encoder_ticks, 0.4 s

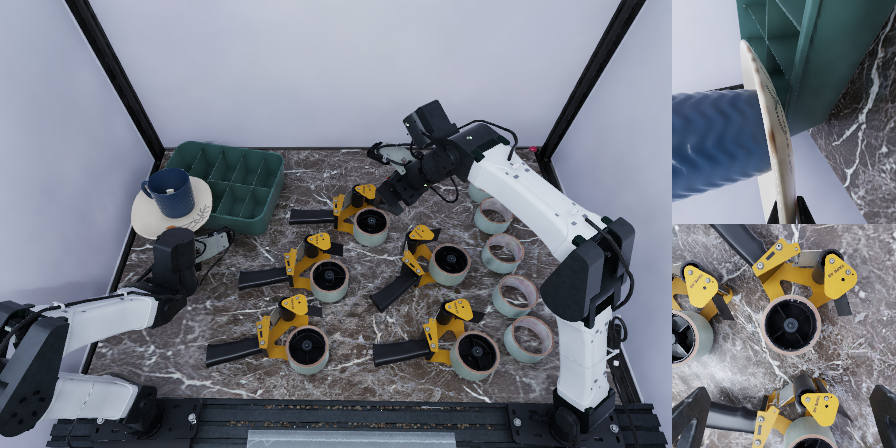R joints 36 120 121 -60 -10 -14, 415 -83 207, 31 43 -85, 78 -63 -4, 94. L joints -21 79 25 26 -38 78, 359 386 125, 85 36 -37, -38 -5 -92, 9. Camera -121 12 860, 57 3 -82, 2 -100 -2
2462,3418,3419,1366,1933,1890,94,1813,2948,2334,2345,1614,2937,9

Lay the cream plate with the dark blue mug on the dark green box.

2462,3418,3419,1366,1933,1890,95,1912,3007,2369,2482,1868,3034,0
